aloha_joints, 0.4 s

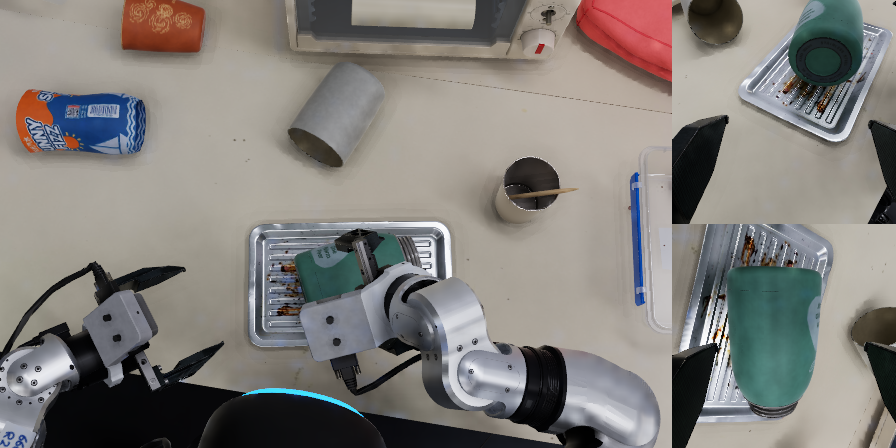R joints -65 -49 46 -46 -12 58 75, 237 -19 114, 23 46 -86, 80 42 43, 82. L joints 24 42 26 -45 -35 27 -42, 189 135 89, 57 -72 -39, -79 -61 -1, 81. Camera 86 -23 940, 24 4 -97, 16 -99 0
[0.412, 0.738, 0.451, -0.779, -0.603, 0.468, -0.728, 0.99, -1.133, -0.860, 0.796, -0.800, -0.214, 1.019, 1.315, 1.00]

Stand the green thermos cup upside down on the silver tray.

[0.415, 0.742, 0.452, -0.776, -0.607, 0.476, -0.728, 1.00, -1.104, -0.840, 0.875, -0.782, -0.271, 1.032, 1.261, 1.00]
